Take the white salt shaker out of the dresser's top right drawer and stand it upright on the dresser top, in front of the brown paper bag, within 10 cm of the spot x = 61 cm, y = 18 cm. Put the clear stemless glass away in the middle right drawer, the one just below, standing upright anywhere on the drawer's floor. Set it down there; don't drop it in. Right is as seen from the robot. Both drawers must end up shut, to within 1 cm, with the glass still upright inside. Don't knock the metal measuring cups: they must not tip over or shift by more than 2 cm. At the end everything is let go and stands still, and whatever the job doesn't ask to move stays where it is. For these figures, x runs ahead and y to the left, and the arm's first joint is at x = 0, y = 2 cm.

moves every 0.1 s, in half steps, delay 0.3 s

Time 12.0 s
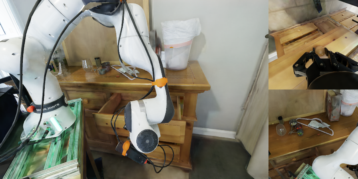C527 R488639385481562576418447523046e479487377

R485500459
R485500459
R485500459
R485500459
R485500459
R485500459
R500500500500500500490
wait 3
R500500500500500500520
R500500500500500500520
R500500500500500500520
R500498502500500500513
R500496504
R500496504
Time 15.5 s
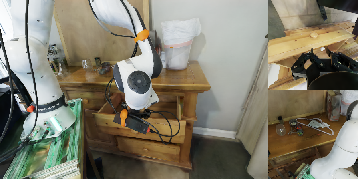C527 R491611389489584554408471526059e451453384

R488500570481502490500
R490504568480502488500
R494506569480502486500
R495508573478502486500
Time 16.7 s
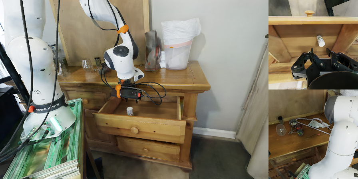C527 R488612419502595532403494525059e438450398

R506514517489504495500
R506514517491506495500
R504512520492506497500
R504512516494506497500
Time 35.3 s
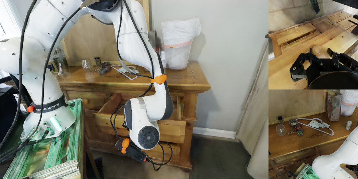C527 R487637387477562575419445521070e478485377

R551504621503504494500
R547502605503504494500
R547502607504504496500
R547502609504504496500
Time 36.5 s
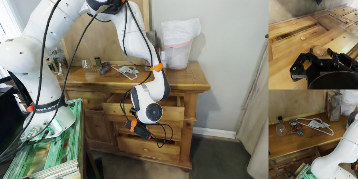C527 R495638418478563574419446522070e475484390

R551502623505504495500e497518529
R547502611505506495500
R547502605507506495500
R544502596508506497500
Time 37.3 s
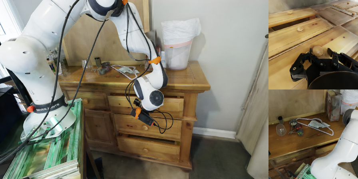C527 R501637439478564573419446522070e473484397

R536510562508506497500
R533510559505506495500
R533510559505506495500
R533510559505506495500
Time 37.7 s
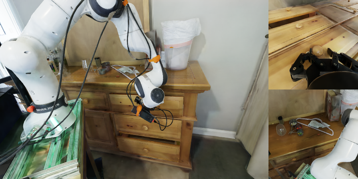C527 R502637444478564574419446522070e472485398

R533510555506506497500
R530510549506506497500
R529510543508506497500
R529510543508506497500
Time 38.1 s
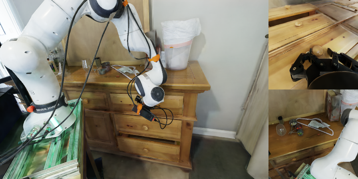C527 R503637447478564574419446522070e472485399

R529510543508506497500
R529510543508506497500
R529510543508506497500
R529510543508506497500
R529510543508506497500
R529510543508506497500
R529510543508506497500
R529510543508506497500
R529510543508506497500
R529510543508506497500
R500500500500500500500
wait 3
R499506472502502500500
R497514442504502498500
R497514438
R500534434508502497500
R503552437510502497500
R505572437510502497500
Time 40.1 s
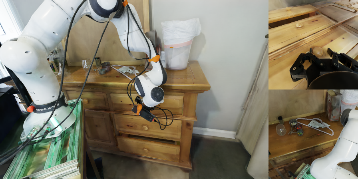C527 R502638442478565573419447524070e473486398

R505568453510502497500
R511584473510500497500
R519596492508500497500
R524608501508500497500
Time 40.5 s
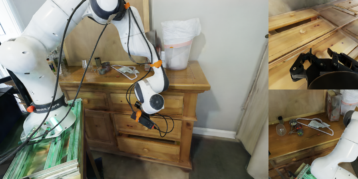C527 R501644433480564574419446525070e475490395

R523598505507500495500
R523604507507500495500
R525610507507502495500
R527616509509502495500
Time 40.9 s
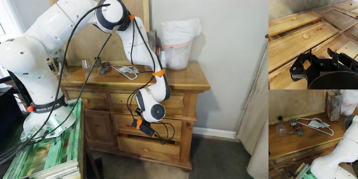C527 R502656430478564573419446524070e479501394

R525602509509504495500
R522606516509504495500
R519608524509504495500
R519600528509504495500
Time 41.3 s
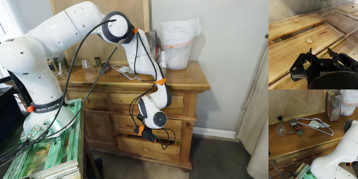C527 R503666430478565573419446523070e480511395

R513600543509506495500e496612484
R506600554508506497500e491610489
R506588554506508497500
R507576545504508498500
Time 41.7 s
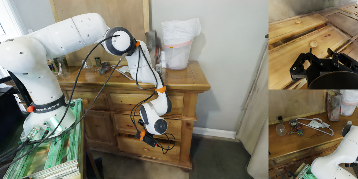C527 R503677433477564574418446521070e481522395

R508564535502508496500
R509556529502508496500
R510546519502506496500
R509538511500506498500
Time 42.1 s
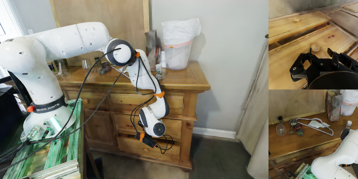C527 R502685441477562575418446520070e480531395

R509534505500506498500
R508530503500506498500
R506528501500506498460
R504528502500506498460
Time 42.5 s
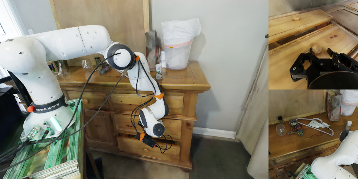C527 R503687443478562575418446520070e479534395

R502526502500506498460
R500520502500504498460
R492510503502500500460
R490506503502500500460
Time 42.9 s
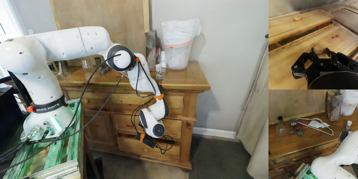C527 R504689442480563575418447523047e479535395

R490506503502500500460
R490506503502500500460
R490506503
R490506503
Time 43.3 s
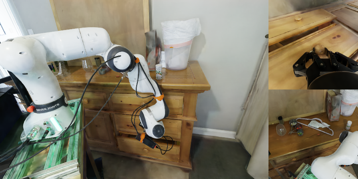C527 R504690442480563575418447523046e479536395

R490506503
R490506503
R484506482
R479506460
R470506431
R462506404
R459506392
R455506376
R452506367
R452506363494496501490e517484442
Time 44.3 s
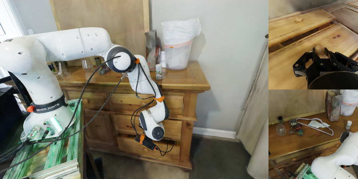C527 R503690438481561577419447522046e479536392

R458506386494496501490e514486450
R458506384492494501490
R458506382492494501490
R455506374492494501490
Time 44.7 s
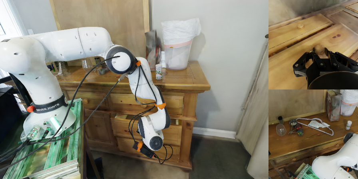C527 R500690425482560578419446522046e481535386

R459506392492494501490
R458506384492494501490
R458506380492494501490
R455506376492494501490e505494443
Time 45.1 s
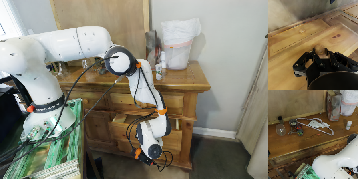C527 R496690413482559578419446523046e483535379

R459506390492494501490e506494445
R461506396494496499490
R465506405494496499490
R466506415494496499490
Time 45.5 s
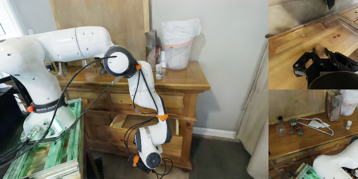C527 R494690403482560578419446522046e483535374

R469506425492494499490
R472506433494494501490
R473506439494494501490
R475504443494494501490
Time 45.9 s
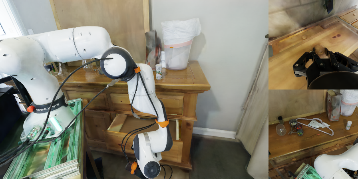C527 R491690394482560578419446523046e483535369

R475504443494494501490e500496470
R475504443496494498490e500498466
R475504443496496498490
R476504450496496498490
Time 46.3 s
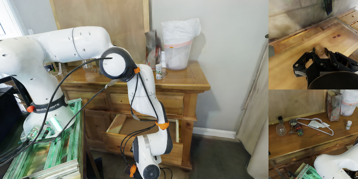C527 R490690391482560578419446523046e483535367

R479504458496496498490
R482504466496496498490
R482504470494494499490
R483504472494494499490
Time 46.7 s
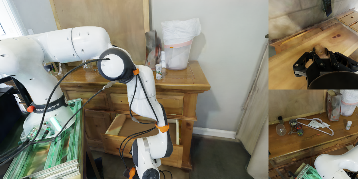C527 R489690388482560578419446523046e483535365

R483504472494494499490
R483504472494494499490
R483504472494494499490
R483504472494494499490
R483504472494494499490
R483504472494494499490
R483504472494494499490
R483504472494494499490
R483504472494494499490
R483504472494494499520
R483504472494494499520
R483504472494494499520
R483500478498496500514
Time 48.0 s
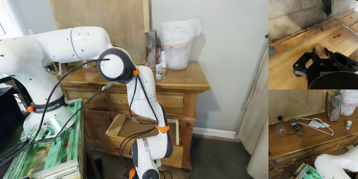C527 R489690387482561577419446523049e483535364

R488492487
R495488495
R498488500
R500488504
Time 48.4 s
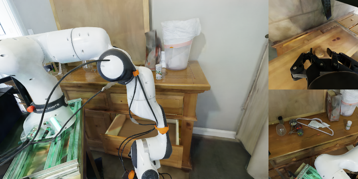C527 R487692384481563575419447523066e483535364

R501488506
R503488506
R503488506
R503488506
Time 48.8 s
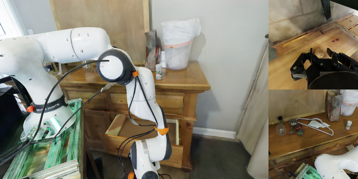C527 R487692383480563575418447523066e483535363

R505480493
R507474477
R511460456
R515450438
R512458448
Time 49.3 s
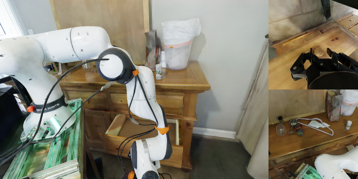C527 R487689382480562576418447522066e484533362

R508472467
R503488488
hold
R496504504
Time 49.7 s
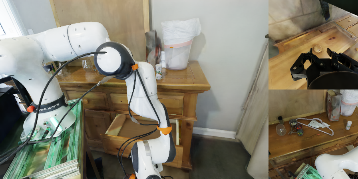C527 R490683375481562576418447523066e484530360

R498504502
R500504502
R500504500
R502504498
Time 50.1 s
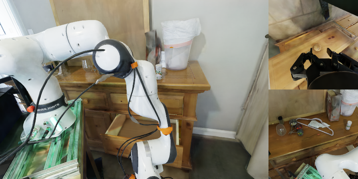C527 R489683375481562576418447523066e484528360

R502504496
R502504496
R502504496
R502504498
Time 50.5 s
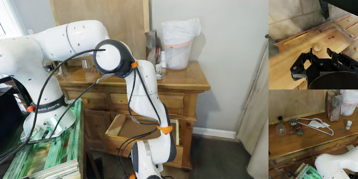C527 R489683376480562576418447522066e484528360

R502504500
R502504500
R502504500
R507474507498498498500
R514442516496494496500
R521396528491492493500
R527354537489490491500
R525326543485490490500
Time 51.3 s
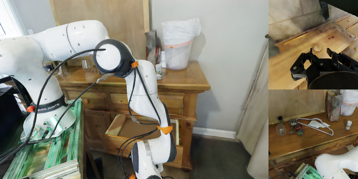C527 R490681376480562575418447522066e485524363

R514360533487494491500
R504358532485494492500e474334537
R490356533485494492521
R482344536485492492521
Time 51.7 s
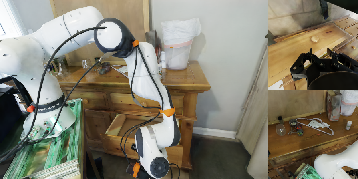C527 R496663382478566572415451519066e484508370

R477328543485490490519
R478364533487492491509
R472362534485492492500
R466358536485490492500
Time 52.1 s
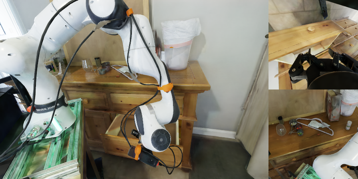C527 R497644388478570568412455518087e479489376

R462346539483490490500
R463330547482488488500
R470366534487492489500
R468362534487492489500
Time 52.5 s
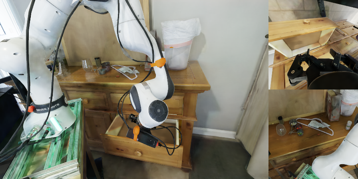C527 R495627394476575562410459516087e468470380

R466360532486492488500
R466348534484492488500
R467334544486492486500
R468324550486492484500
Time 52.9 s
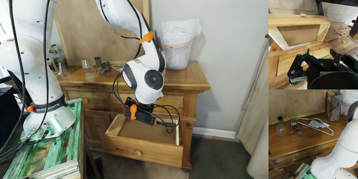C527 R493609401475579557408462513087e451453381

R474366533490494485500
R470370534492494483500
R468370534490494483500
R459366547486492484500
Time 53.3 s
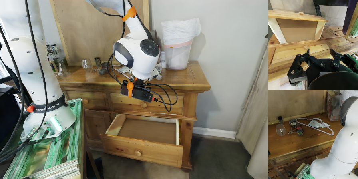C527 R490587409475583550407466510087e432442375

R454356568486490482500
R438362586488488481500
R422372594488488481500
R418404586488488483500
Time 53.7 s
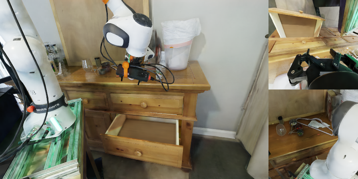C527 R486570417477587543405471507087e413437366

R420432574490490485500
R427452563490492487500
R444470541493494491500
R448480540493494491500
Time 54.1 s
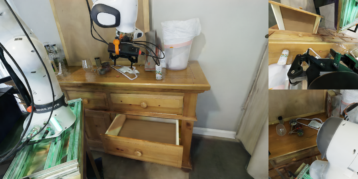C527 R477556431479590538403476503087e399436361

R447486547491494489500
R440488557491492489500
R449490548493494489500
R452492550494494487500
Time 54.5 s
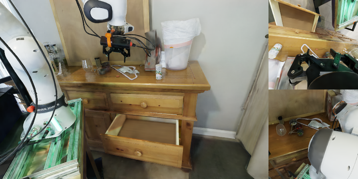C527 R469553439480592534402478501087e393437359

R454494554494494487500
R449496562494494487500
R460496553496496486500
R459496559496496486500
